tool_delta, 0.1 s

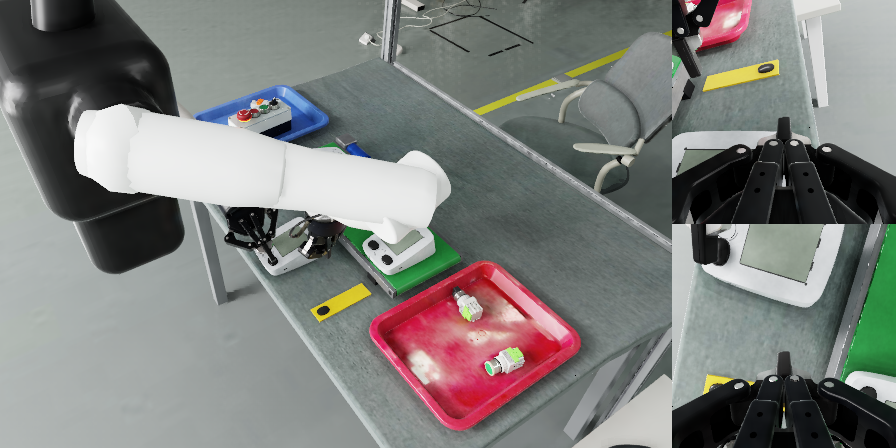R -23 789 749, -2 97 25, 66 -17 73, 0. L -136 821 770, 55 46 -70, -84 24 -49, 0. Camera 870, 0 69 72, 100 0 0

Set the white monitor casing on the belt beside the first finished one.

L501500500500500500500
